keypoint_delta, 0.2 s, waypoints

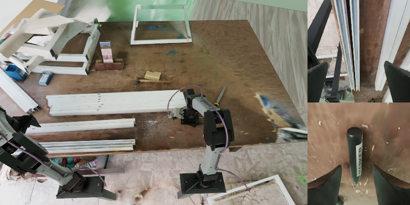R 249 960 460, 0 100 -1, 7 1 100, 47. L -578 800 314, 0 100 1, -4 -1 100, 86. Camera 978, 1 85 53, 100 -1 0

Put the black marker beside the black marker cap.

R500510499500500493501501502 L500500500499500505500500496
